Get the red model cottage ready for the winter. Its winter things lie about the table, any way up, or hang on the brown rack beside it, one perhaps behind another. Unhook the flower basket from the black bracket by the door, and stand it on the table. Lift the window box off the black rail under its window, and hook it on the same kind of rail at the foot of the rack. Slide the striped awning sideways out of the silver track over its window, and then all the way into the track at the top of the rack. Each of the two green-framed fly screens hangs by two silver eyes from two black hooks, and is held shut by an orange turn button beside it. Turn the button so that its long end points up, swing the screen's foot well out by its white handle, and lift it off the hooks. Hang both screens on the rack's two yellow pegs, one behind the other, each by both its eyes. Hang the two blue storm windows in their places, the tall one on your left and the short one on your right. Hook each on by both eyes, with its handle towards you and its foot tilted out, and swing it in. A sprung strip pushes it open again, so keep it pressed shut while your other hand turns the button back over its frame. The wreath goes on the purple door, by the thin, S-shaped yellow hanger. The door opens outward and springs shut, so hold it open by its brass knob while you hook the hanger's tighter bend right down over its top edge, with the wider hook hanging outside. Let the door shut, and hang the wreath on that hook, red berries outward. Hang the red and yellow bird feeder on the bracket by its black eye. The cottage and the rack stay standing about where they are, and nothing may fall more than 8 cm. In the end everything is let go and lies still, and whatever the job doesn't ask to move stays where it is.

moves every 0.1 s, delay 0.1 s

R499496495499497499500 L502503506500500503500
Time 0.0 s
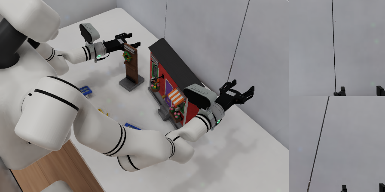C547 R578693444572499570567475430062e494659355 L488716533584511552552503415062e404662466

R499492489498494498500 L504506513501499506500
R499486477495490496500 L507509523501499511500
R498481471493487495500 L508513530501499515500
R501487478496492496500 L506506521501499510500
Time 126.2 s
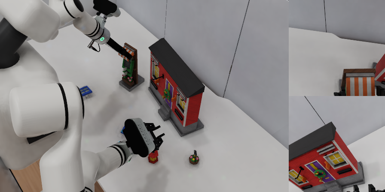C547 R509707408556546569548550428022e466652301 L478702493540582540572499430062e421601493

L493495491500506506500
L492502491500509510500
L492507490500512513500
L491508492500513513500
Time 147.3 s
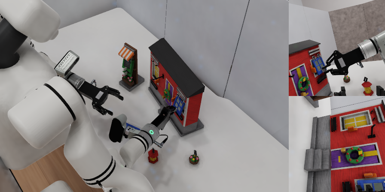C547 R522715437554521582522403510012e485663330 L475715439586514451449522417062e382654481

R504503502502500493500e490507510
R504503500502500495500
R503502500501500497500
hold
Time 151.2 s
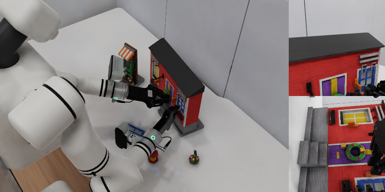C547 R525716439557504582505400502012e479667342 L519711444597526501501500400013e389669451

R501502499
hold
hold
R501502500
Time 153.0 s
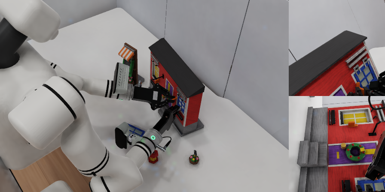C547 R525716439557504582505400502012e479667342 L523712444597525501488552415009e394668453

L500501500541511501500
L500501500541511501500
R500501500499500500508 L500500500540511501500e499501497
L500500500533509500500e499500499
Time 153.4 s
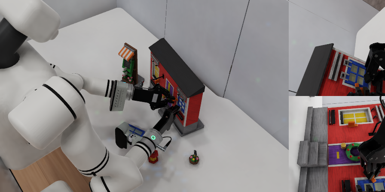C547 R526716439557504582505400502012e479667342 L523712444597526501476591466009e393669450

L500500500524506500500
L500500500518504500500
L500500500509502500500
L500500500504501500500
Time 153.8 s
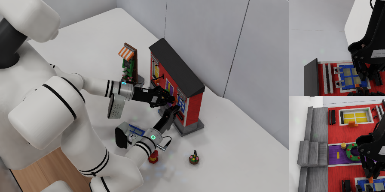C547 R526716439557505582505400502012e479667341 L523712444597526501474597500007e393669449

hold
L500500500500500500507
L500500500500500500507
L500500500500500500505
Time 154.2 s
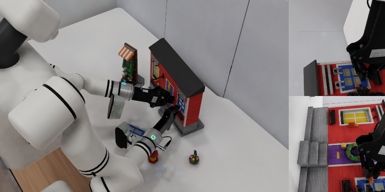C547 R526716439557505582505400502012e479667341 L523712444597525501474597502011e393669449

hold
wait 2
L496499500
L494498500
L494500501
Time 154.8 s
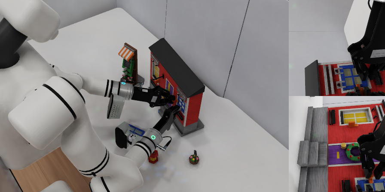C547 R526716439557505582505400502012e479667341 L522711444597525501475597502014e392669449

L493501501
L492500500
L492500500
L494500500
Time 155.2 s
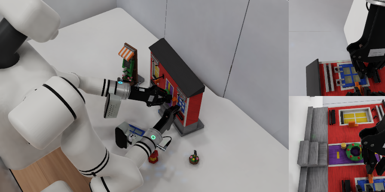C547 R526716439557505582505400502012e479667341 L520710444597525501475597502014e389669449

L497501500
hold
hold
hold
R500501499500500500514 L493499501500501499500
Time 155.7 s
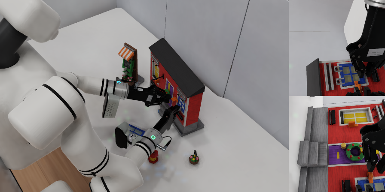C547 R526716439557505582505400502012e479667341 L519710444597525501475597502014e388669449

R500501499500500500512 L486496502499502498500
R500500500500500500507 L476492505498502495507
L469489506497503493507
L473493506499503495500
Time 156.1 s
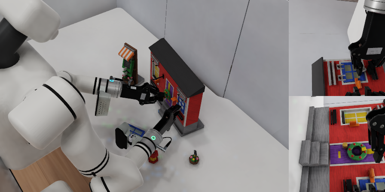C547 R526716439557505582505400503023e479667341 L512708444598520498480598499018e383667456

L474492506499503494500
L470488504497503492500
L465489506498503493500
L478493504499502496500
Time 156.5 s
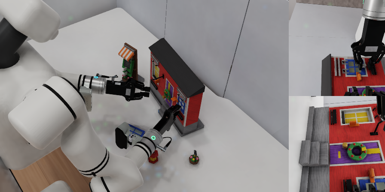C547 R526716439557505582505400503023e479667341 L500704446599511493489599496020e377663466

R497499496 L478493504499502495500e494491513
R495499492 L471489504498503493500
R494498490 L465490507498504493500
R497497494 L478493504499502495500
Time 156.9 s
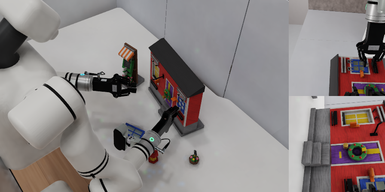C547 R524717437557506582506400503023e479667339 L487699448599500488499600492020e373659472

R494495496501497500539 L478494504499502495500
R489493497502495502539 L471489504497503493500
R488494496502495503527 L465490507498504493500
R492495498501497501509 L478493504499502495500
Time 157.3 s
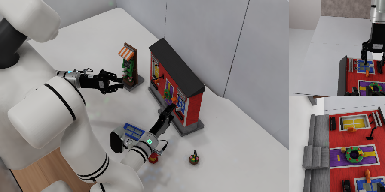C547 R520715436552506585509400502060e480666335 L476695450598491484507599489020e370657473

R493492499500495502500 L478493504499502495500
R489488500500491505500 L471489504497503493500
R489486499500490506500e514487475 L465489506497503493500
R494491499500494503500e505493483 L478493503498502496500
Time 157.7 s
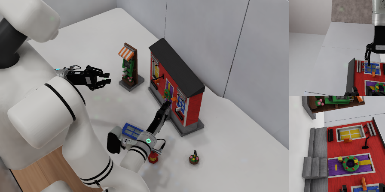C547 R515713436543509590514401503061e484663329 L467692451597484482514598486020e368657473

R499489496498494503500 L478493503498502495500
R498486496495491505500 L471489504497503493500
R500482495495491505500 L467489504498503493500
R504480493491490505500 L472490503498503494500
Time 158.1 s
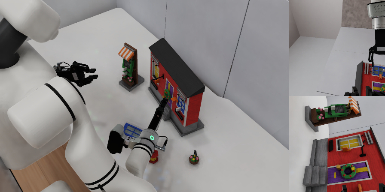C547 R513709435532517593521403510061e491656321 L456689453594475479521596482020e368658470

R506478491488489506500 L476492503498503494500
R510477489486490506500e530453480 L486495502499502496500
R511481488485491506500 L497498500
R511484489485493506500
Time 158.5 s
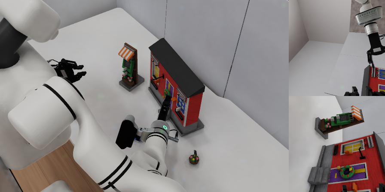C547 R514703431516537592529410531061e503640314 L448686454592469476526594479020e370661467

R512486490484493505500
R508489492484494506500
R510491493483494505500
R507495494483495505500
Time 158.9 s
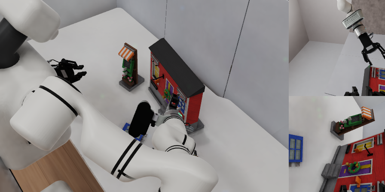C547 R517700427502559581535424555061e512624315 L448686454592469476526594479020e370661467

R506498496484496505500
R503503497484496506500
R501505499484496507500
R496509503484497507500
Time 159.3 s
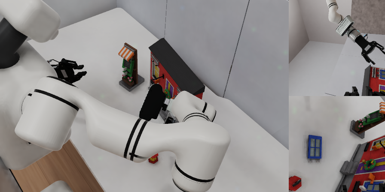C547 R517702423491577563538444574061e518615325 L448686454592469476527594479020e370661467

R491512505484497508500
R483519506484496509500
R481523508485497509500
R476525510486497509500
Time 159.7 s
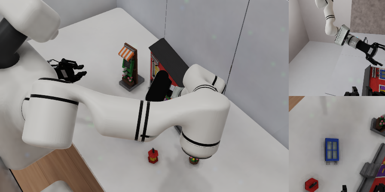C547 R513708423479588542541469586061e521615341 L448686454592469476527594479020e370661467

R475526511488497508500
R476524511490498507500
R477522510492498506500
R479520510494498505500
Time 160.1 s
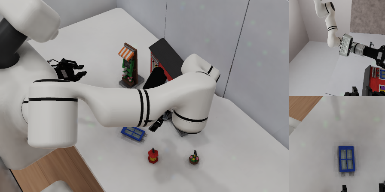C547 R505718426468591526540489591061e519622358 L448686454592469476527594479020e370661467

R482517508495499504500
R485514507496499503500
R488511507497499503500
R493506505
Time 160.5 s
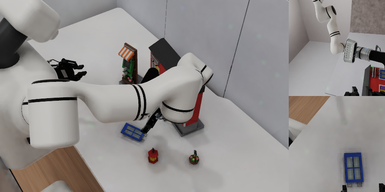C547 R498725428462591518539498592061e514627368 L448686454592469476527594479020e370661467

R494505505
R494505505500500501500
R494506505499500501500
R494505505499500501500
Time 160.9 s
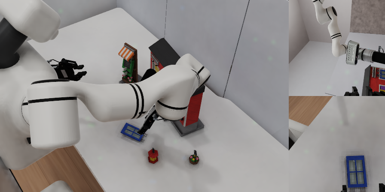C547 R496727428460590516539501592061e512630372 L448686454592469476527594479020e370661467

R493504505499499501500
R494504505499500501500
R495503505
R497501504
